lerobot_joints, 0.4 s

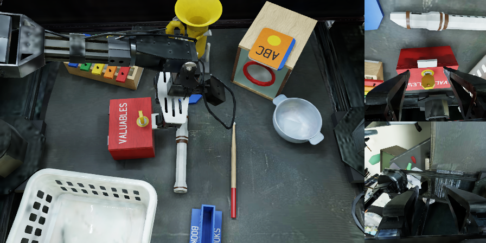R joints 53 -20 15 8 82 53, -260 -322 275, -25 1 -97, 97 2 -25, 41. L joints 8 26 -8 1 87 4, 64 70 103, -1 26 -96, -100 -5 0, 59. Camera -296 21 770, 45 -1 -89, -2 -100 -1
{"right_j1.pos": 53.2, "right_j2.pos": -20.3, "right_j3.pos": 14.9, "right_j4.pos": 8.1, "right_j5.pos": 82.0, "right_j6.pos": 53.2, "right_grip.pos": 68, "left_j1.pos": 8.4, "left_j2.pos": 25.5, "left_j3.pos": -8.0, "left_j4.pos": 1.2, "left_j5.pos": 87.3, "left_j6.pos": 4.0, "left_grip.pos": 98}

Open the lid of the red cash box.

{"right_j1.pos": 53.2, "right_j2.pos": -20.3, "right_j3.pos": 14.9, "right_j4.pos": 8.1, "right_j5.pos": 82.0, "right_j6.pos": 53.2, "right_grip.pos": 69, "left_j1.pos": 8.1, "left_j2.pos": 25.3, "left_j3.pos": -2.9, "left_j4.pos": 1.4, "left_j5.pos": 81.8, "left_j6.pos": 3.6, "left_grip.pos": 100}
